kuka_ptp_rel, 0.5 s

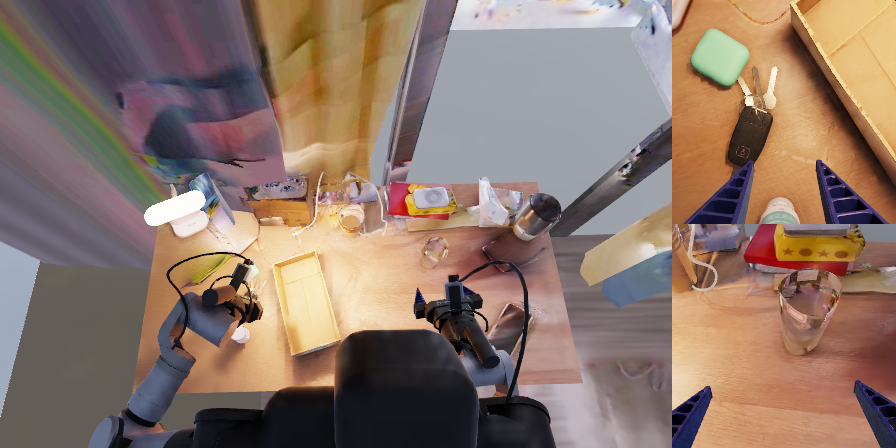R joints 23 -11 7 -135 -12 49 -93, 346 -217 125, 81 12 -57, 14 -99 -1, 103. L joints -1 52 -8 -124 45 77 78, 324 281 98, 36 -15 -92, -35 -94 2, 47. Camera 67 40 1239, 39 1 -92, -2 -100 -2

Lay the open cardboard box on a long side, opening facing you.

L: PTP_REL {A1 1.80, A2 -18.03, A3 -10.28, A4 -15.34, A5 -31.38, A6 15.75, A7 -31.84}
L: GRIP(45.5)
